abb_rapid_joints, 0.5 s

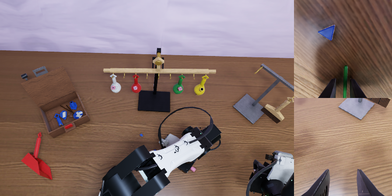R joints -19 25 28 -43 -6 -4, 202 -300 183, 76 -15 -63, -20 -98 -1, 29. L joints -55 131 93 -54 1 -106, 245 -92 13, -1 0 -100, 79 -62 -1, 18. Camera 66 59 849, 47 -1 -88, 1 -100 2
T_ROB_R: MoveAbsJ [-19.1,24.6,28.3,-42.8,-5.9,-4.3], vmax, fine, tool0;
T_ROB_R: g_MoveTo 29.3;
T_ROB_L: MoveAbsJ [-55.2,130.9,93.4,-53.7,0.7,-105.9], vmax, fine, tool0;
T_ROB_L: g_MoveTo 18.3;

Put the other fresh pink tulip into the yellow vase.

T_ROB_R: g_MoveTo 30.0;
T_ROB_L: MoveAbsJ [-55.2,130.3,93.6,-54.5,0.7,-105.8], vmax, fine, tool0;
T_ROB_L: g_MoveTo 0.0;
